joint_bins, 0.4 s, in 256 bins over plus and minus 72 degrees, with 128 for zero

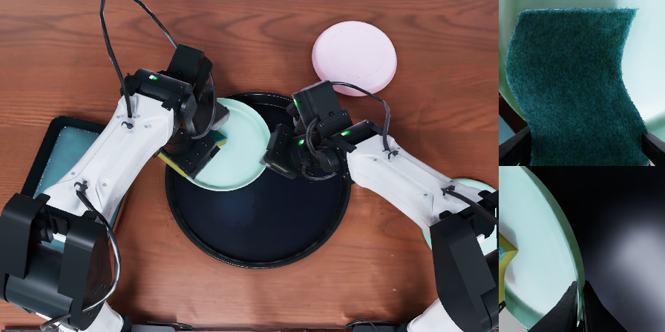R joints 28 102 61 -23 -25 51, 322 -5 81, 16 56 -81, -25 -77 -58, 5. L joints -17 102 78 -62 1 20, 318 137 114, 6 -3 -100, -63 -77 -2, 62. Camera 24 38 890, 33 -1 -94, 1 -100 2

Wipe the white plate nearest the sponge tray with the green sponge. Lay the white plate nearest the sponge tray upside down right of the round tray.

128 128 128 128 128 128 0 115 127 126 130 127 115 57
